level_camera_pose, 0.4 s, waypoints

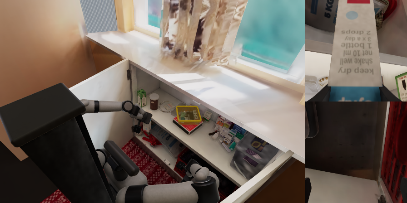R 240 1043 431, 3 100 3, 71 -4 70, 89. L -32 850 765, 23 85 47, -89 -1 45, 38. Camera 934, 1 67 74, 100 -1 0
R560761358503600503571496570089 L492713441523585547411499545038

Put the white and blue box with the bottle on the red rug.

L493753441527585546414500551031
